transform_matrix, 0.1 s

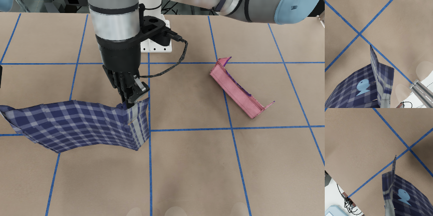R 653 -376 421, 29 -1 -96, -71 67 -22, 11. L 654 -58 418, 29 -1 -96, 72 66 21, 12. Camera 851 -5 809, -41 7 -91, 5 100 5
right matrix: -0.645 -0.707 0.290 0.653 -0.740 0.672 -0.008 -0.376 -0.190 -0.220 -0.957 0.421; gripper: 0.011
left matrix: -0.631 0.718 0.295 0.654 0.749 0.663 -0.011 -0.058 -0.203 0.214 -0.956 0.418; gripper: 0.012

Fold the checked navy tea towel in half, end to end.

right matrix: -0.648 -0.702 0.295 0.630 -0.736 0.677 -0.007 -0.376 -0.195 -0.221 -0.955 0.381; gripper: 0.000
left matrix: -0.631 0.718 0.295 0.631 0.749 0.663 -0.012 -0.058 -0.204 0.213 -0.955 0.379; gripper: 0.000
